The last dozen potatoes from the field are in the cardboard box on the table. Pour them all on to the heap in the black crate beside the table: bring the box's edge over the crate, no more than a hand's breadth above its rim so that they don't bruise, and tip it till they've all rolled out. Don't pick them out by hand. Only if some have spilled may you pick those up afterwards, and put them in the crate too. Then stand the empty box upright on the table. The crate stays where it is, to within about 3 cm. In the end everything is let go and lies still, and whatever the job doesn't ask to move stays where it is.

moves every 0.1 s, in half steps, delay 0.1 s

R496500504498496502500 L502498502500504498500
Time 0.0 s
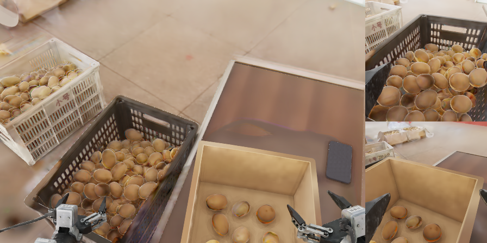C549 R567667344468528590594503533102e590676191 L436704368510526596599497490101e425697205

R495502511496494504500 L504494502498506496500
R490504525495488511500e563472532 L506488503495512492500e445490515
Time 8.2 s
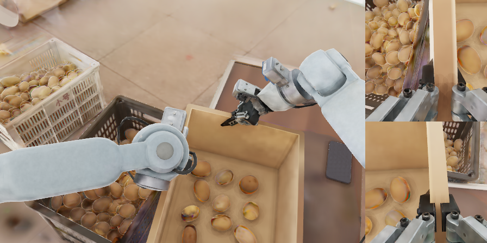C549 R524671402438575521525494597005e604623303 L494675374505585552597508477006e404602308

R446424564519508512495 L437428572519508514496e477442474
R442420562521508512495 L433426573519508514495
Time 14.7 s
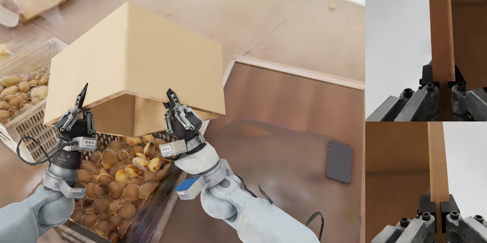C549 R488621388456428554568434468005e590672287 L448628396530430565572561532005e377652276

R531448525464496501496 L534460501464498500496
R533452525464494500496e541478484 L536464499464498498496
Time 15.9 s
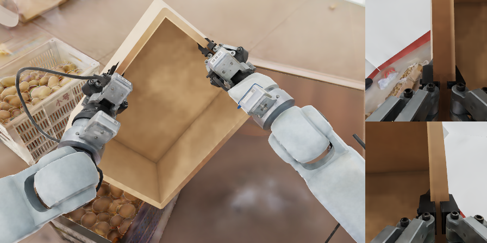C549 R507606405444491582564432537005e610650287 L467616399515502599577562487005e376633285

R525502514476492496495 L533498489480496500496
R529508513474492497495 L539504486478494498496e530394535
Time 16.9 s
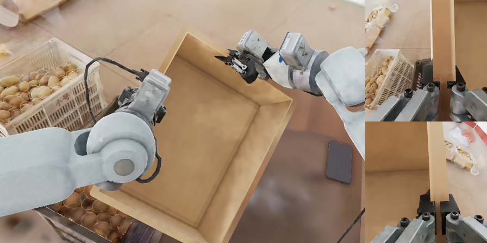C549 R519622407434537565547453575005e613635291 L482631390503549587587542473005e392599301

R523558494475492494496e506468501 L535548472479494492496e535456511
R523556492477492494496 L534544473481494492496
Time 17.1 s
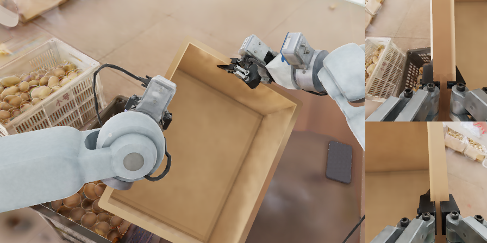C549 R521629406433545560544459580005e613632292 L485637387502556583589537473005e395597302

R523564488475492492496 L535552468481494492496
R523568488475492492496 L535554468481494492496e531478511
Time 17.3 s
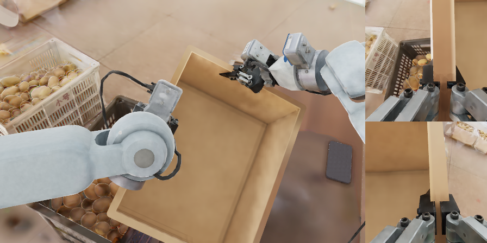C549 R522634405433551554540464584005e613630292 L487643384501562578591532473005e399594303

R523568486477492492496 L533556469481494492496e531470507
R521566484479494492495 L531552469483494492496
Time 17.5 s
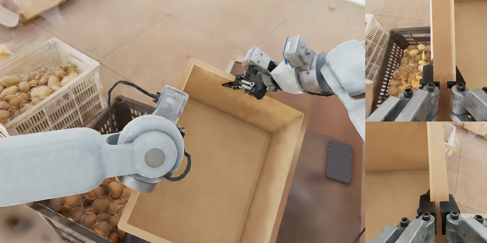C549 R524641403433557547536469588005e613629293 L490649380501568573592527473005e402593305

R520568482479494492496 L531554467483494492496
R517552486483496496496 L524540476487496493496e520484504
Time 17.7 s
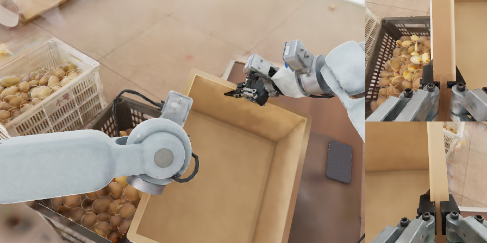C549 R526648401434563541532474591005e612629293 L493655377501573568594523474005e404591306

R517552486483496496495 L524540476489496493496e520480504
R518558480483494494496e498488504 L527546469487494491496
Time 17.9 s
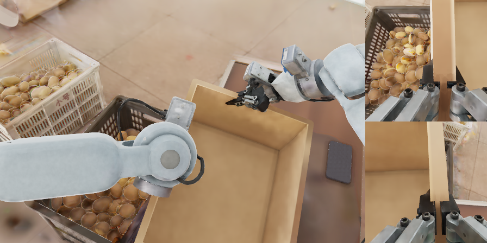C549 R527653400434566537530478593005e612628294 L495660374501576565595519475005e406591306

R522570478481494492495e498486504 L531556465485494489496
R519550484485496493495 L526540475489496493496
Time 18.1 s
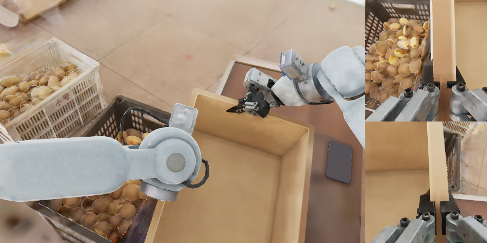C549 R528659397435570531527483595005e611628294 L497665371502580560596515477005e408591307

R519550484485498493496 L524540476489498493496
R520560478485496493495 L527550471489496491496
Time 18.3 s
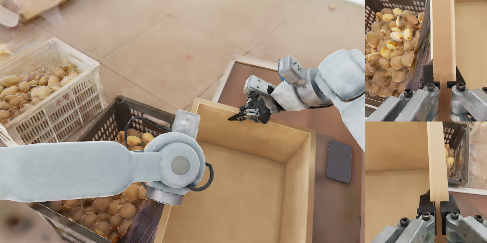C549 R530664396437573527525486596005e611627295 L499669368503582557597512478005e409593309

R522572474483494494496 L531560465487494489496
R516554480485498495496 L524544474489496493496
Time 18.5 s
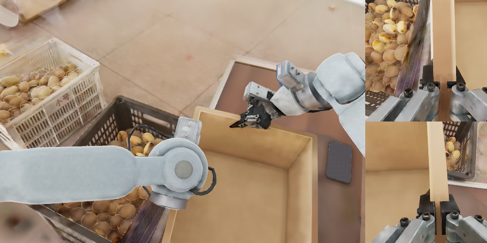C549 R531670393438576522522490597005e611627295 L501675365504585553598508480005e410596310

R517554484487498495496 L520544478491498495496
R516564482489498495495e500496502 L520554478493498493496
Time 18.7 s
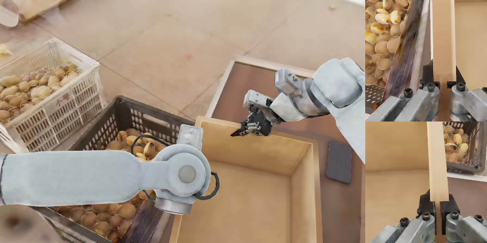C549 R532675391439578518520493598005e610628296 L503680362505586550598505481005e412598311

R516576478487498495495e500498500 L522566474491498493496
R517572484489498495496 L520564480493498495496
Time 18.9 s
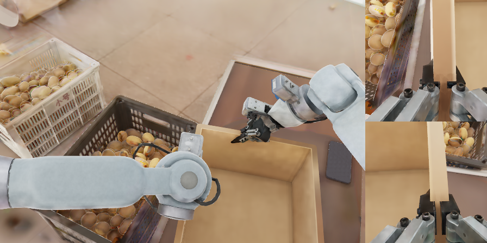C549 R533682390441579515519496598005e610628296 L504686360506588547598503483005e412602312

R513568493494500499496 L515562490
R510554495 L507548493e500540504
